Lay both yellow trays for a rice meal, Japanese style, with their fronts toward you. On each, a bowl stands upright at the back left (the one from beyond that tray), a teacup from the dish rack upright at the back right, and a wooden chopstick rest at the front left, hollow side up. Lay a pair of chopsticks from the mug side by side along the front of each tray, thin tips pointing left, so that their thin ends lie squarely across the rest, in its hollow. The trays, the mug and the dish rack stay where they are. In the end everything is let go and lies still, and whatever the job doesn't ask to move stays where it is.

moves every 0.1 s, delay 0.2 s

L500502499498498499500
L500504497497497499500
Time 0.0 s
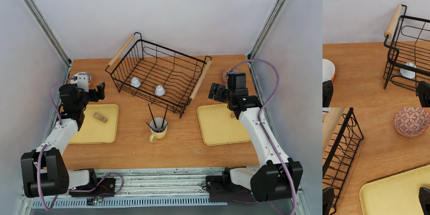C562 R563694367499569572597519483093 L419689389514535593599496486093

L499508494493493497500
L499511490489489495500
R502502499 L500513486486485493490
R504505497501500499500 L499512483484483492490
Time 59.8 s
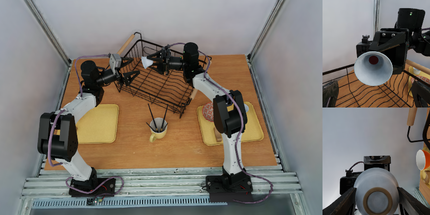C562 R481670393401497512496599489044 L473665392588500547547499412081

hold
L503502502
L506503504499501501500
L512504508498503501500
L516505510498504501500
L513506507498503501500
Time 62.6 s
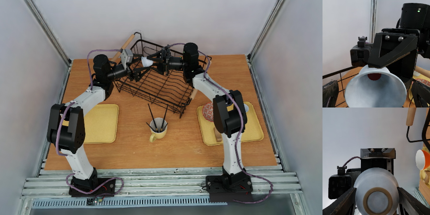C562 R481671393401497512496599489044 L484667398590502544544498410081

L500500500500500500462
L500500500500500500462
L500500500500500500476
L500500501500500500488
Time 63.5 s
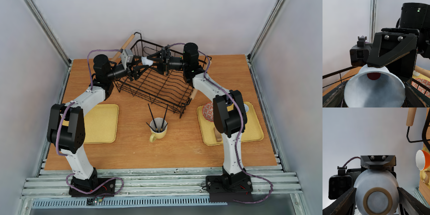C562 R481670393401497512496599489046 L485667398590502543543498410056

hold
R503499503 L497499499
R506500504 L494499497
R514499503502501499500 L484500493499499503490
R520498502503501498500 L474501489497499506490
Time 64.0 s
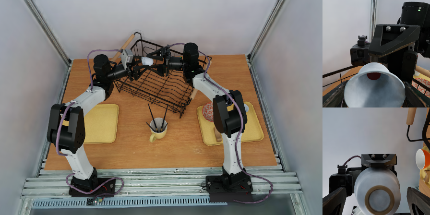C562 R481670393401497511496599489067 L485667398590503543543497410056

R524495492507501495500 L464505483494498511490
R525492481510501493500 L456504477492498515490
R523486467514501491500 L455509473490498518490
R521478458518501490500 L458518470487499521490
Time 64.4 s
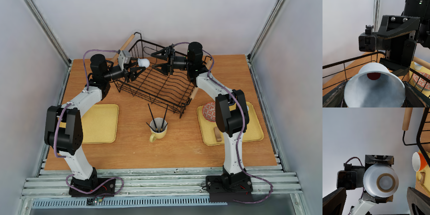C562 R487672395401499513498600492067 L479670398588510546547496412056

R520480454520502489494 L461525471485500522490
R520489455519503489494 L462528471485500522490
R514499471512503491500 L472519476489500516490
R514507475512505491494 L472519475489499516490
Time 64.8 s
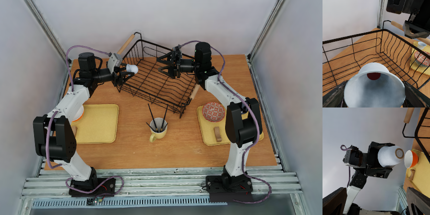C562 R493667383401504514505599510064 L467676393582533547551495414056

R515510475512506490495 L470517475490498517490
R513512479509505491500 L475508480494499513490
R515504475512505492495 L471511481493498515490
R515503472516506492495 L470514480492498517490
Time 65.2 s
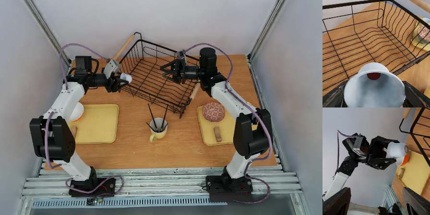C562 R497668374402510517513597522058 L459687388574552542553492416056

R513509477511505493500 L476507483494498513490
R513509476512505492494 L473513483492497515490
R513509476515505492494 L470519482490497516490
R511514480510505493500 L476513485493498513490
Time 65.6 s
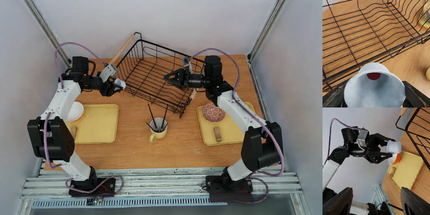C562 R501669366403512522519592534052 L452693384564566539556494417056

R512515477512505493495 L473517485491497514490
R511514477515505493495 L471523485489496516490
R509515481512504494500 L476518488491497513490
R509513481515505494495 L473523487490496514490
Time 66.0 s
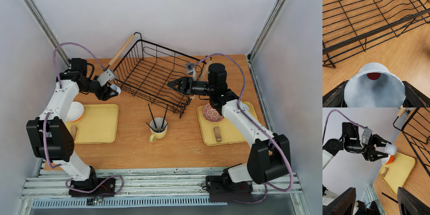C562 R505672359405515527526586543045 L445700380553578534559496419056

R509512481518505494495 L471527486489496516490
R507513484515504495500 L476521488491496513490
R506514483517504494495 L475528486489496514490
R504515483519503494500 L473533484487495516490
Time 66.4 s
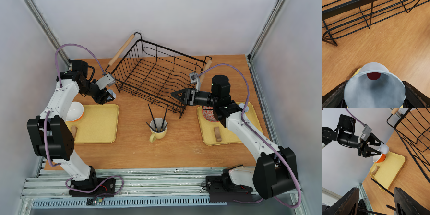C562 R509679352407517533533580551040 L438708377539588528561498421056

R502515486515503495500 L478528485488496513490
R503516485517503495500 L478535483486496515490
R504516486520503495500 L478539481485495516490
R504525483522504494500 L479543481485495517490
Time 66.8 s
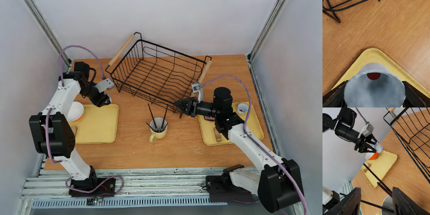C562 R511685347409517537538570560036 L431715376524594522564502423056

R504527482523504494500 L483545481485495517490
R502524486525504494500 L489537485489496512490
R501523490525504494500 L493529490493496508490
R500512496521503496500 L495518493496496505490
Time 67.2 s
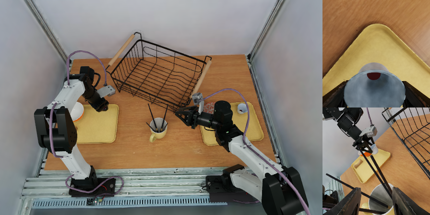C562 R513696340411515542543556571036 L425729371507599509565502424056

R498509498520503497500 L497514495498496502490
R496508501519502498500 L499514495498497501490
R495513499517502497500 L500514494497498500490
R496508500513502498500 L501512494497498499490
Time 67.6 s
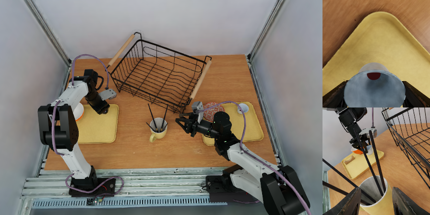C562 R514702339412512545546543578036 L423733371502600508566504425056

R495500502513502499500 L501511494497498499490
R494496503513502500500 L501511493498498499490
R493502503511502499500 L502511492497498499490
R494505502509502499500 L501511492497498499490
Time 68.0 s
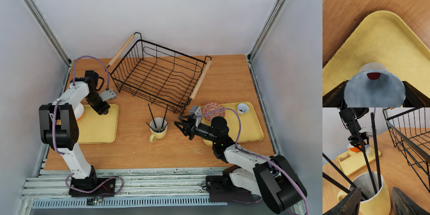C562 R513707339412509547547534581036 L423735372502600508566505425056

R495502502508502499500 L502509493497498499490
R494499503508502500500 L502510493498498499490
R493499503507502500500 L501510492497498499490
R494500502505501500500 L501510492497498499490
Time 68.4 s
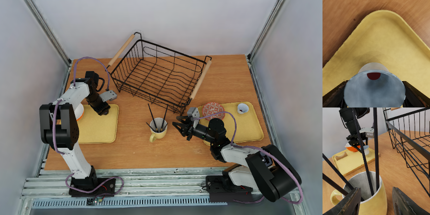C562 R511709340412508548548528583036 L423736372502600508566505425056

R497499501504501500500 L502507493497498499490
R499496501503501500500 L502507493497498499490
R499497500 L501506492497498499490
R499498500 L501506492497498499490
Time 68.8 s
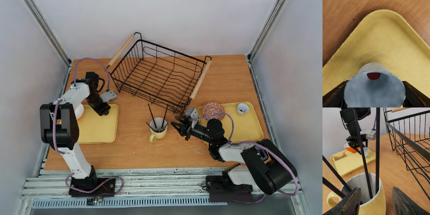C562 R510710340412507548548525584036 L423737372502600508566505425056

R499498500 L501505493497498499490
R499498500 L502503495
R499498500 L502501497
L501501498
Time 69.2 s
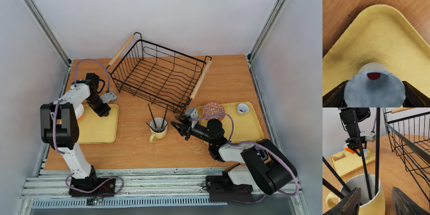C562 R509709341413506548548524584036 L423738370502600506567504426056

hold
hold
hold
hold
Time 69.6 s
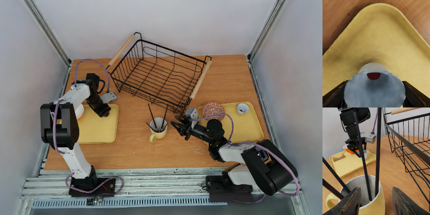C562 R509709341413506549549524584036 L423739370502600506568503427056

L501500500500501499519
L501499500500501499519
L501495500501501499516
L500491500
L502478498502499499500
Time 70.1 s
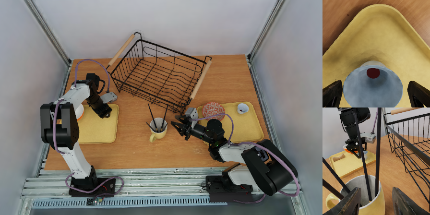C562 R509709341413506549549524584036 L423739370502600506568503427073

L504466496504497498500
L512454492509494495500
L519444490515491492500
L528447484518489489491
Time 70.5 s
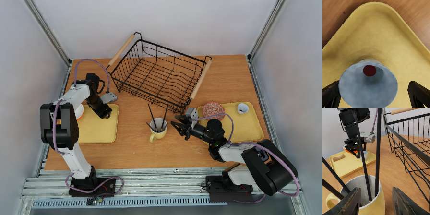C562 R509709341413506549549524584036 L424737369503600505569502427073

L533459478518488488491
L525475485514490490493
L527480489515489489492
L528480491517488488493
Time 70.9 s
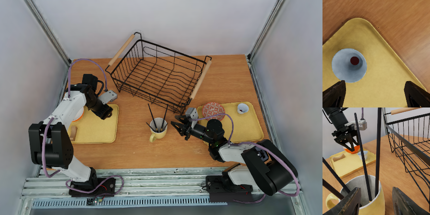C562 R509709341413506549549524584036 L432723362510597520575506434065

L524483493515490490500
L528478492518489488493
L529477494520488487493
L523484494517490490495
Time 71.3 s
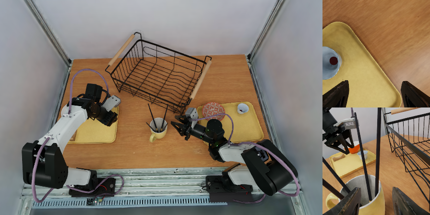C562 R509709341413506549549524584036 L440720356516594531580506440057

L524480493519488489492
L523479495521486488493
L518483497517487490500
L520480495519487489493
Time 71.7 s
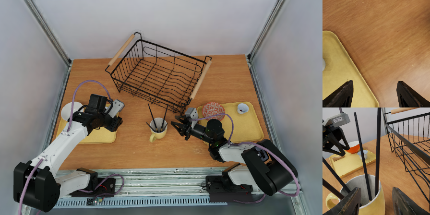C562 R509709341413506549549524584036 L448717350523587544584505446047

L521477498521484487493
L516483498518486490495
L519479495520485488495
L518476498522482486495
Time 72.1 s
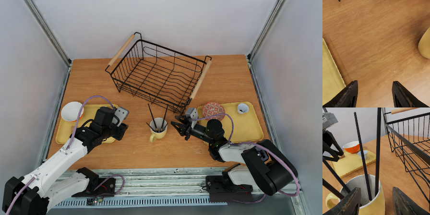C562 R509709341413506549549524584036 L457715343528579555587504450039

L513480500519484488500
L516478497520483486500
L515474499522479483500
L522475489525480482500
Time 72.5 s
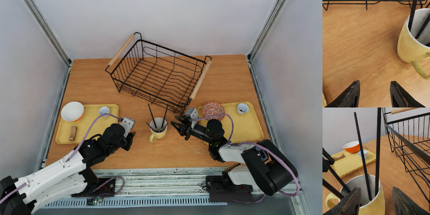C562 R509709341413506549549524584036 L465714337531569566589503454035

L523474487526480480500
L510473500522479482500
L506474505520478483500
L505473505519480483500
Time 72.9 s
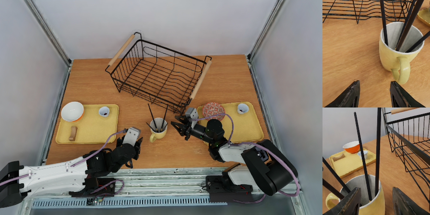C562 R509709341413506549549524584036 L475711328534553577591502458035

L508473500518482483500
L506477499516486485500
L503478504514486485500
L502477506513487486500
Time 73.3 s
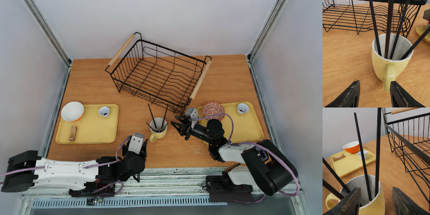C562 R509709341413506549549524584036 L479709326530540587595501467035

L503480505512488488500
L503482503511490489500
L502482503510490489500
L501483505509491490500
